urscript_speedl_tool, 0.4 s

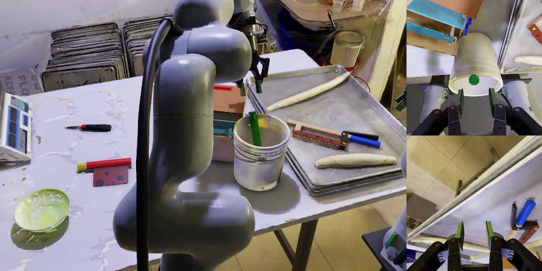R 664 842 1169, -37 91 17, -41 1 -91, 40. L 138 719 1069, 15 84 -51, 97 -1 26, 46. Camera 966, -1 64 77, 100 1 0

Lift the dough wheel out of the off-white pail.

speedl(in_tool([0.000, 0.000, 0.000, 0.00, 0.00, 0.00]), a=5) # right
rq_move(137) # right
speedl(in_tool([-0.004, -0.006, 0.051, -0.01, 0.00, 0.00]), a=5) # left
rq_move(122) # left
